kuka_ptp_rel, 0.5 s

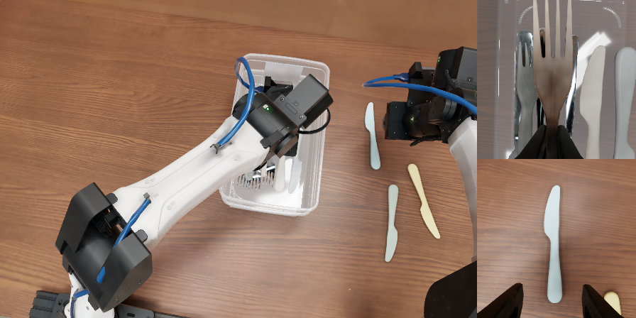R joints -2 115 97 -51 -3 -10, 470 -269 129, 36 3 -93, 12 -99 2, 42. L joints -38 122 105 -57 -14 -38, 403 -14 122, 38 2 -93, 4 -100 -1, 9. Camera 141 3 754, 30 5 -95, 17 -99 0

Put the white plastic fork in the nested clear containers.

R: PTP_REL {A1 -0.07, A2 -0.13, A3 -0.31, A4 0.48, A5 -0.19, A6 -0.28}
R: GRIP(42.7)
L: PTP_REL {A1 0.12, A2 -0.06, A3 -3.02, A4 3.12, A5 0.26, A6 -0.18}
L: GRIP(0.0)
